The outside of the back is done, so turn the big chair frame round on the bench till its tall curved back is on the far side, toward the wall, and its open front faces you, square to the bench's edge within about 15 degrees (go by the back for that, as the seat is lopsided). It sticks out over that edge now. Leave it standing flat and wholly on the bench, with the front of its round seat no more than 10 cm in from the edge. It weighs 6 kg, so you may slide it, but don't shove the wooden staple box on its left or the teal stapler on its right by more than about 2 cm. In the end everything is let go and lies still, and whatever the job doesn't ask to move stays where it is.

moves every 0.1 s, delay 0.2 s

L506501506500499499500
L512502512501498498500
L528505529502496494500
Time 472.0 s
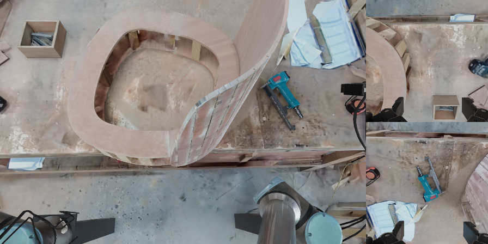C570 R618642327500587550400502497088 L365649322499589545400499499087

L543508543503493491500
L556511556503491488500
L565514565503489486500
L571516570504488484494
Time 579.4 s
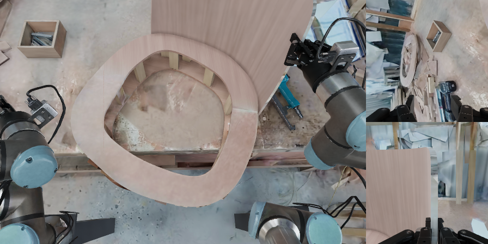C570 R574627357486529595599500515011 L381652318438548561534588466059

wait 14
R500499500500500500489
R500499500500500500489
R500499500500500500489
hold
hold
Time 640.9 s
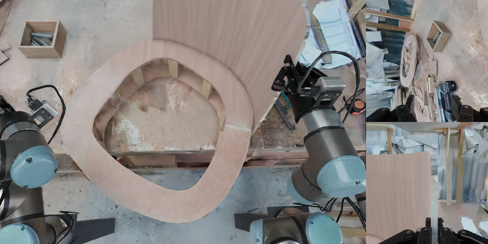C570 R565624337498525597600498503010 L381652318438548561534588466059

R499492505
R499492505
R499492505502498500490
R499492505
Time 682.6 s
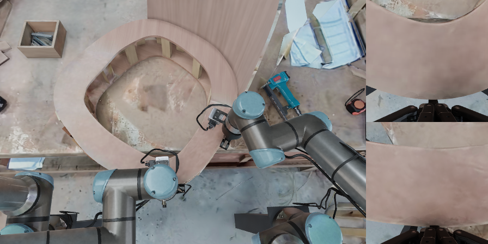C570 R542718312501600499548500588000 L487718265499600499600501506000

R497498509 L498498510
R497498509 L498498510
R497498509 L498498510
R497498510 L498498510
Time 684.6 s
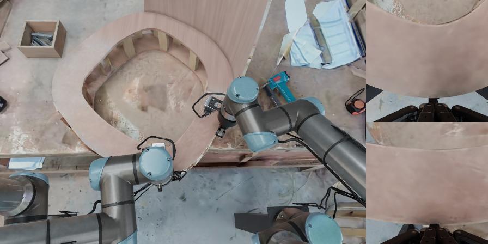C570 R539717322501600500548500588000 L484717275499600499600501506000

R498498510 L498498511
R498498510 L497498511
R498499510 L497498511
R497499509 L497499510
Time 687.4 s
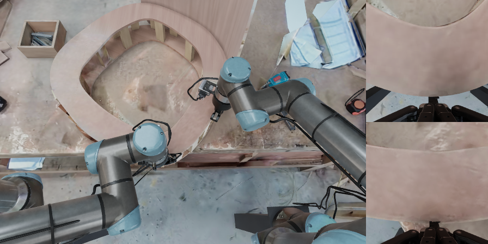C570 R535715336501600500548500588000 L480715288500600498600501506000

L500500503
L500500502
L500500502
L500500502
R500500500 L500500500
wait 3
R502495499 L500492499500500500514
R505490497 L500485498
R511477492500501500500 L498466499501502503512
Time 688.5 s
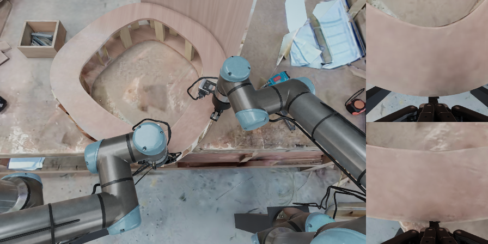C570 R535715336501600500548500588000 L480715289499600499600501506000

R517465487 L497449500502504506512
R522457480500508500500 L492439508504509513509
R524453473500515500500 L488433514506513518506
R525454464500520500500 L480432526508516523514
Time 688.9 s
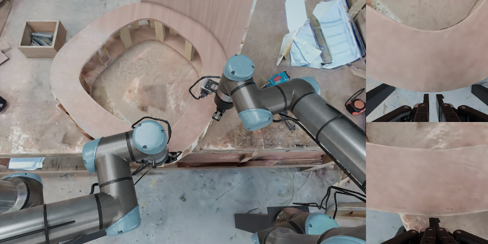C570 R536712335501600500548500588000 L479710289498600499600502506014

R525456456500522500500 L474433536509518526515
R523463447500522500500 L466438549509519527516
R522468442500521500500 L461443559509519527514
R520475437500519500500 L455451567508518526514
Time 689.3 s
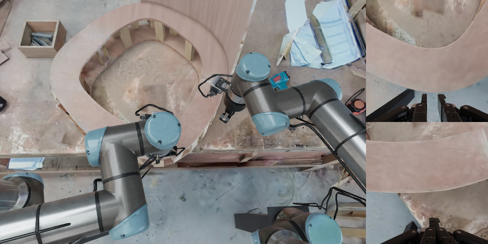C570 R542701329500600500558500581000 L476695293483598506598517496020

R519480434500518500500 L452458573508517525512
R517485432500516500500 L450466576507516524512
R516488431500514500500 L449473579507515522510
R515492429500513500500 L448480580507514521511
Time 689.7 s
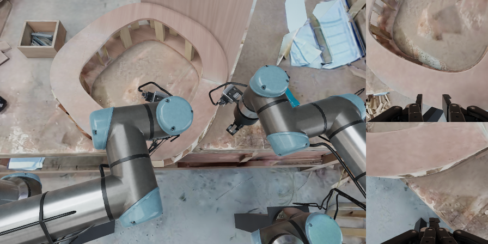C570 R547693313500600500572500569000 L465681310461590519589542482036

R514494429500512500500 L447486581506514520510
R513497429500511500500 L446493582506513519510
R513499428499510500500 L446498582506513519509
R512501428499510500500 L446504581506512518510
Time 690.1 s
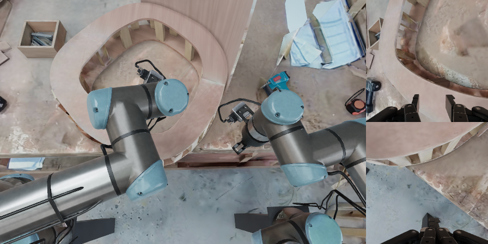C570 R550690296500600500580499560000 L453676329449581529577558475046

R512502428499509500500 L445509581506512518508
R511504428500509500500 L445514579506511518509
R511505429500508500500 L445518579505511517508
R511506429500508500500 L446524577505511517505
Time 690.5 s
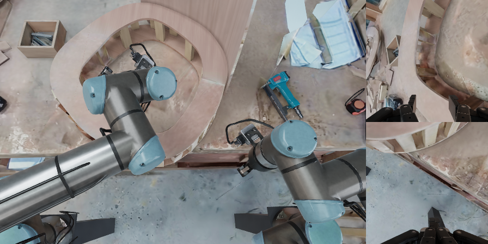C570 R553689282500600500584500554000 L442676347442572538566569471053

R511507429500508500500 L447529576505511517500
R510507433500507500500 L448536573506512518500
R509507437500506500500 L448541570506512518500
R507506449500505500500 L450549565505509514500
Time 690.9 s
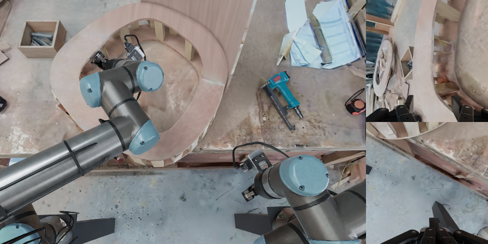C570 R555690263500600500588500548000 L428681369436560548551580469061

R506505461499504500500 L452556561503506509500
R504504474 L458559551502503505500
R503503484 L463562542501501503500
R502503491 L472553530
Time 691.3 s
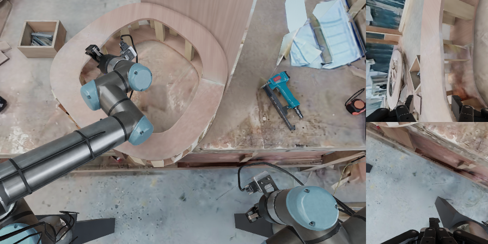C570 R557691250500600500590500544000 L416693385434550556539587468061

R501502495 L480543520
R501502497 L487529512
R501501498 L493518506
L496510503
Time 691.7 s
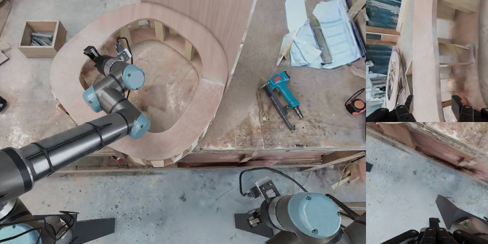C570 R557692247500600500590500543000 L409705393433549556537587469061

L498505501
L499502501
hold
hold
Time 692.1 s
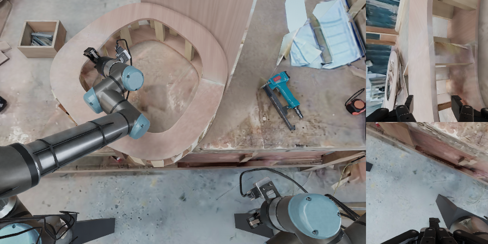C570 R557692247500600500591500543000 L408709395433548556537588469061

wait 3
L496503503500500500494
L491506507500500500494
L485510512500500500484
L480513516500500500484
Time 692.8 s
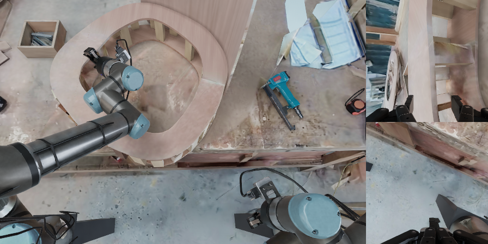C570 R557692247500600499591500543000 L407709395433548556537588469061

L477515518500500500484
L476516520500500500485
L479514517500500500493
L483511514500500500495
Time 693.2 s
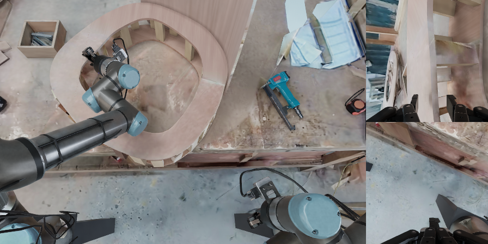C570 R557692247500600499591500543000 L403712399433548556537588469046

L489507510500500500493
L494504506500500500494
L497502503500500500491
L499501502500500500490
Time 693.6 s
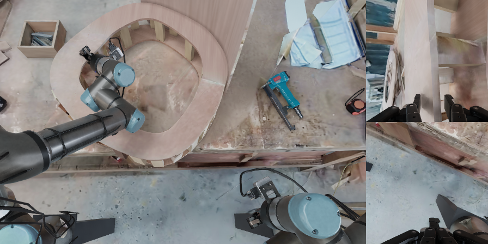C570 R557692247500600499591500543000 L399715402433548556537588469040

L500500501500500499492
L500501500500500499494
L501500498499500499493
L501499497499500499493
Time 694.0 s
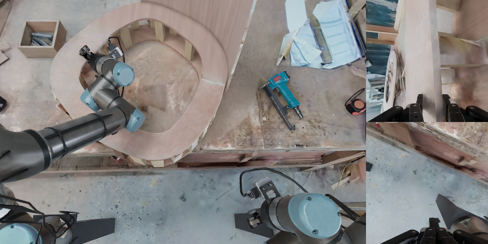C570 R557692247500600500591500543000 L398715403433548557536588469032

L501499497499500499489
L501499498500500500489
L501499498500500500483
L501499499500501500483
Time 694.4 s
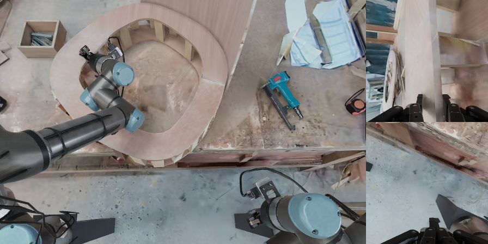C570 R557692247500600500591500543000 L398715402433548556537588469032

L501498499500501500468
L501498499500501500468
L501497499500500500468
L501496499
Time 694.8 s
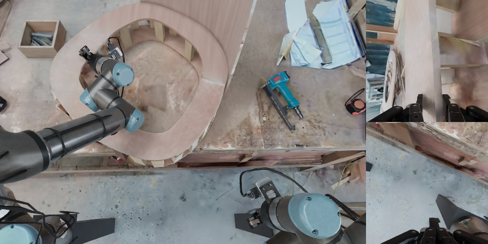C570 R557692247500600500591500543000 L398715402433548557537588469032

L501495500
L501494500
L501493500
L501492501
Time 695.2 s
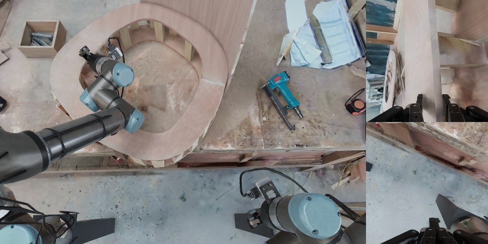C570 R557692247500600500591500543000 L398715402433548556537588468032

L502491501
L502490501501500501490
L502488502
L503487502
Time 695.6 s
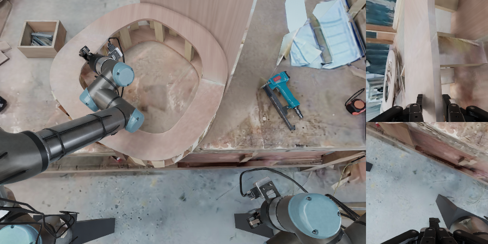C570 R557692247500600500591500543000 L398715401433549556537587468032

L503487501
L502488500
L502489497
L502490494501499500490
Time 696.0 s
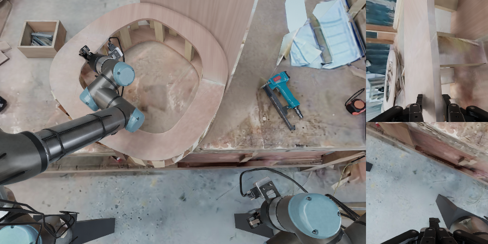C570 R557692247500600500591500543000 L398714401432548556536588468033

L501490489501498500490
L501491486501497501490
L501491482501496501490
L501491479501496501490
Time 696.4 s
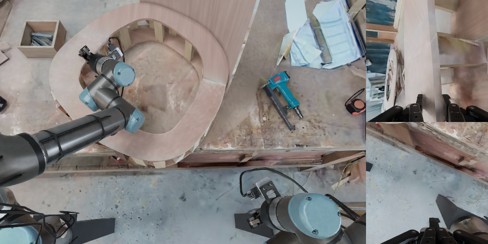C570 R557692247500600500591500543000 L399713400432548555536588468033

L501491477501496501490
L501491477502495500490
L501491476502495500490
L501492476501495500490
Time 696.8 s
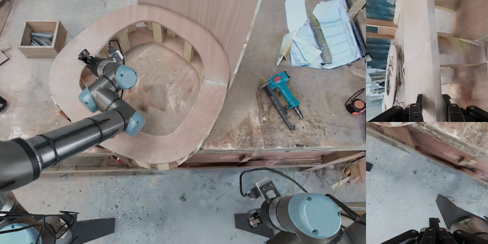C570 R557692247500600500591500543000 L399712395430548553537588469033

L501492475501495500490
L502492475501495500490
L502492475501495501490
L502492475501495501490
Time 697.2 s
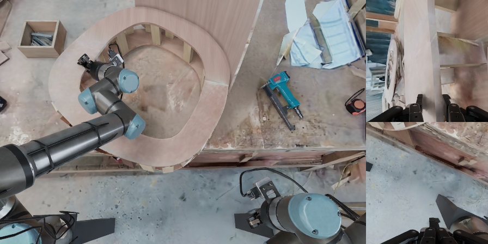C570 R557692247500600500591500543000 L399712389428548550538588471033

L502493476501495500490
L502494476501495500490
L503494476501495500490
L503495476501495500490
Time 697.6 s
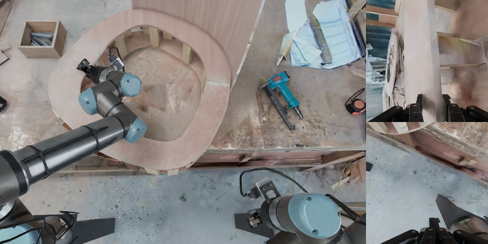C570 R557692247500600500591500543000 L400711382425547547538588472033

L503495475501495500490
L503495475501495500490
L504495475501495500490
L504495475501495500490
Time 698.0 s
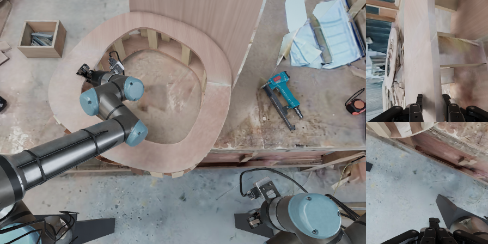C570 R557692247500600500591500543000 L400711376423547544539588474033

L504495475501495500490
L505495476501495500490
L505495476501496500490
L505496476501496500490
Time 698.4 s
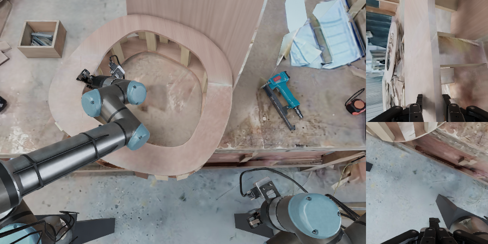C570 R557692247500600500591500543000 L401711370421547540540588476033

L506496476501496500490
L506496475501495500490
L506496475501495500490
L507496475500495500490
